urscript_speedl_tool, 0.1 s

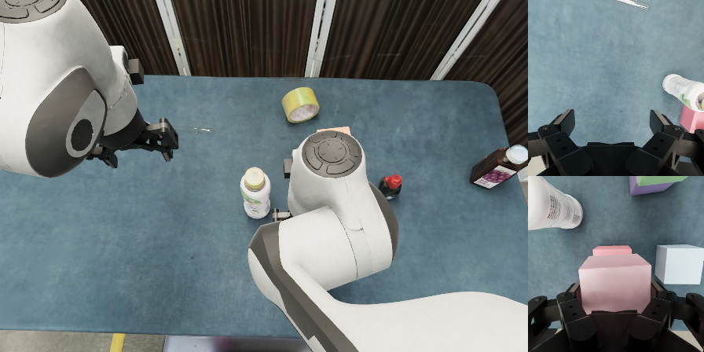R 84 700 180, 2 100 -1, 100 -2 4, 67. L -213 564 267, 0 100 -1, 99 0 14, 85. Camera 869, 0 92 38, 100 0 0

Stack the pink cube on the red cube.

speedl(in_tool([-0.001, -0.003, 0.041, -0.03, -0.03, -0.02]), a=5) # right
rq_move(173) # right
speedl(in_tool([0.000, 0.000, 0.000, 0.00, 0.00, 0.00]), a=5) # left
rq_move(1) # left
